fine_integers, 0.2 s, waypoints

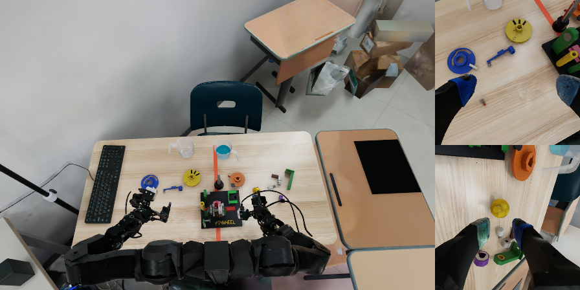R 287 -173 85, 73 13 -68, 67 11 74, 26. L 265 233 200, 67 -32 -67, -43 -90 0, 91. Camera -87 -10 1242, 50 0 -87, -3 -100 -2
28748,-17271,8494,16075,18916,8377,2559,26474,23324,19999,26440,-6048,11824,9088

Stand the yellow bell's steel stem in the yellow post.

29759,-18706,6581,14229,20022,7766,2664,26462,23325,20005,26435,-6059,11821,9156
